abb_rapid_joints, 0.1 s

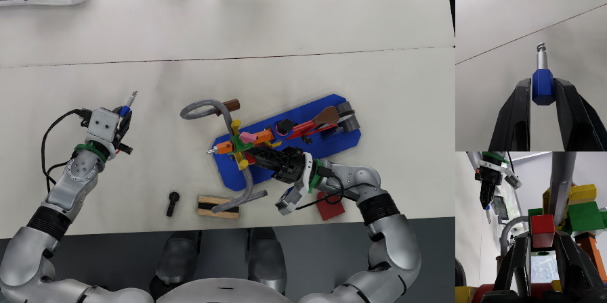R joints -45 -58 50 19 -33 -58 -34, 276 -38 174, 24 95 19, 9 -22 97, 16. L joints -39 78 -54 3 -73 3 -2, 369 226 79, 83 -29 -48, -38 -92 -9, 16. Camera 176 -7 862, 15 2 -99, 3 -100 -1
T_ROB_R: MoveAbsJ [-44.6,-58.3,50.0,18.6,-32.6,-57.6,-34.0], vmax, fine, tool0;
T_ROB_R: g_MoveTo 15.9;
T_ROB_L: MoveAbsJ [-38.7,77.6,-53.6,3.0,-73.4,3.1,-2.0], vmax, fine, tool0;
T_ROB_L: g_MoveTo 15.9;

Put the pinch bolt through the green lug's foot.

T_ROB_R: g_MoveTo 0.0;
T_ROB_L: MoveAbsJ [-48.9,84.0,-52.8,0.6,-74.0,15.7,-13.8], vmax, fine, tool0;
T_ROB_L: g_MoveTo 0.0;
